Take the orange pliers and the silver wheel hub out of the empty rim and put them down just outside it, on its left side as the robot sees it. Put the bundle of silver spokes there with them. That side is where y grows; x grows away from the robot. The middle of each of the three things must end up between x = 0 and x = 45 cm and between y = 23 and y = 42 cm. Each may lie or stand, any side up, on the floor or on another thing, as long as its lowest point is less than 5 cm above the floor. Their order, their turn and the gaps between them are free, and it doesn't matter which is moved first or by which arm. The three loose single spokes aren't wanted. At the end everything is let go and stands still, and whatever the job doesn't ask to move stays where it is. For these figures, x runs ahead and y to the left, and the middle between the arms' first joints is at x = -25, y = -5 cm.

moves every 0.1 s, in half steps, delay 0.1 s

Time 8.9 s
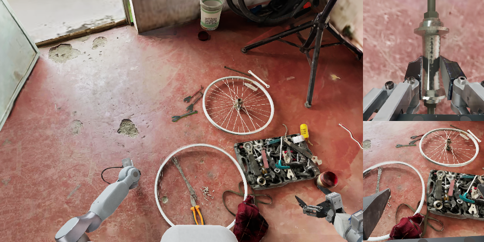C561 R618751312469557576593500537102e612721170 L429872365489594532595500532020e401762267

L496524502
L498514504
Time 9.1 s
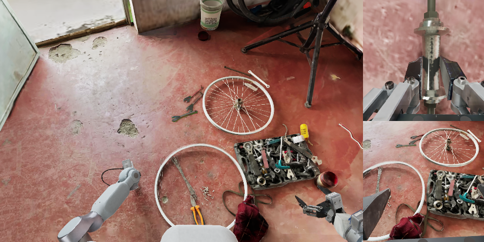C561 R618751312469557576593500537102e612721170 L429875365489594532595500533020e402763267

L498506506500500500522e499492512
L498502504500500500522e495490512
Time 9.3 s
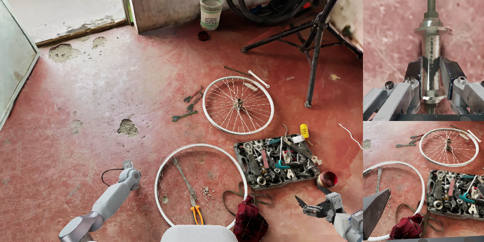C561 R618751312469557576593500537102e612721170 L429877365489594532595500533021e403763268

L494500504502500502519
L494502500500498502507
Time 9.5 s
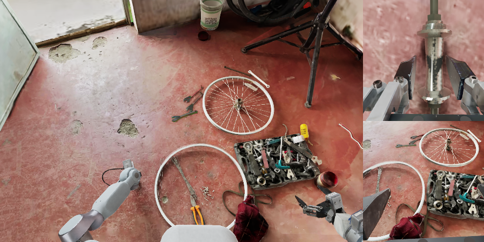C561 R618751312469557576593500537102e612721170 L429877365489594532595500532037e402762269

hold
hold
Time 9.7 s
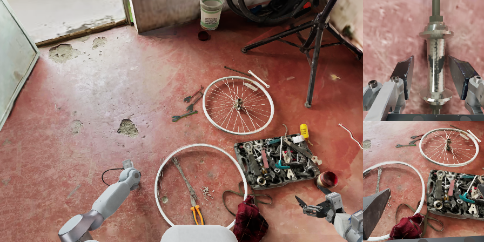C561 R618751312469557576593500537102e612721170 L429877365488594532594500533041e402762269

hold
hold
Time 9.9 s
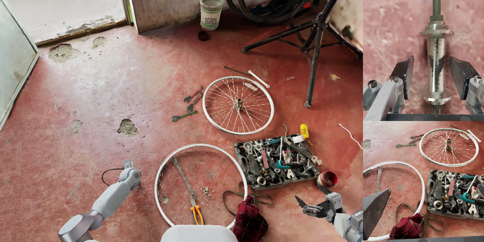C561 R618751312469557576593500537102e612721170 L429877365488594532594500533041e402762269

hold
hold
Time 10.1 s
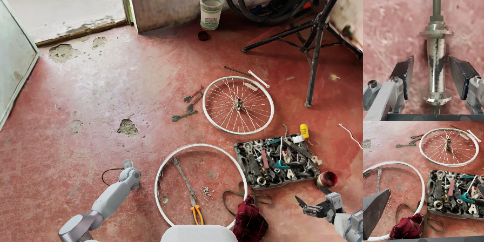C561 R618751312469557576593500537102e612721170 L428877365488594532594501533041e402762269

hold
L503478492
L505454484
L528430468500502498534
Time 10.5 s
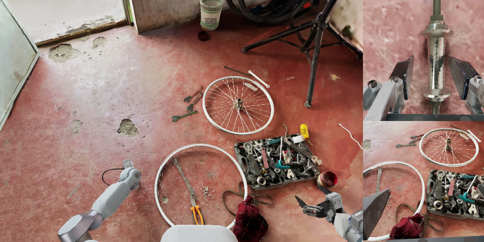C561 R618751312469557576593500537102e612721170 L429874364488594532594501534041e401762268

L549420453500504498534
L590436440500504496525
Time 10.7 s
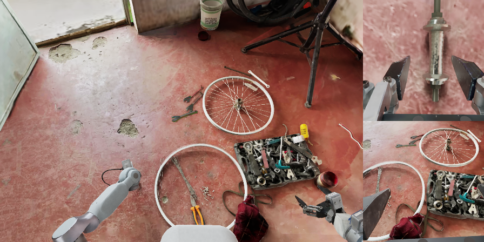C561 R618751312469557576593500537102e612721170 L430867361487594531594502534059e398760266

L614456432500504496508
L631478425498504496500
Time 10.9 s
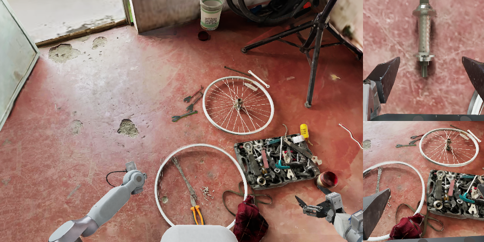C561 R618751312469557576593500537102e612721170 L439861355488594531594501533075e397760263

L631490425
L631496427496504496500e556552476
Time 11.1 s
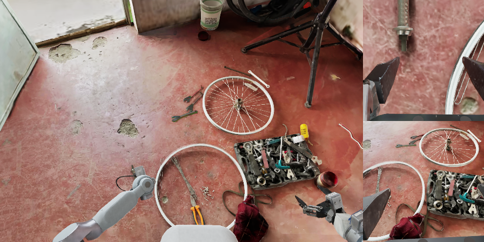C561 R618751312469557576593500537102e612721170 L451860348488595530594501533075e400763261

L629498425496504496500e564556474
L627498427
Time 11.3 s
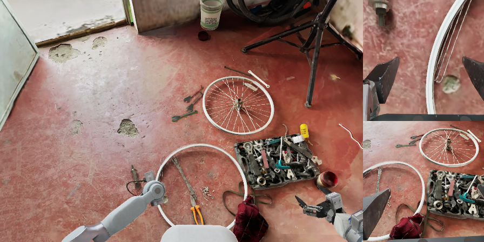C561 R618751312469557576593500537102e612721170 L464859341489595529595501532075e406769260

L623498425496502496500
L625498425496502496500
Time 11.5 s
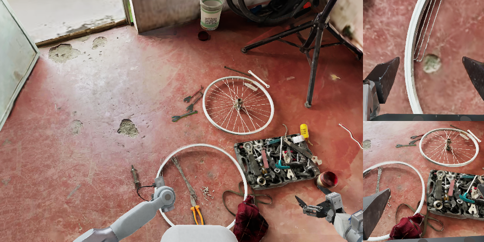C561 R618751312469557576593500537102e612721170 L476859333490595528595501532075e413773258

L623498429
L623504425496502498500e588540474
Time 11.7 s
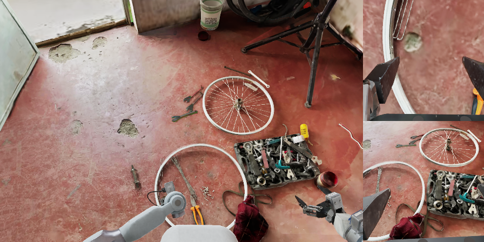C561 R618751312469557576593500537102e612721170 L488858327490596528595500531075e420777257

L619506426494502498500e592536472
L602514433
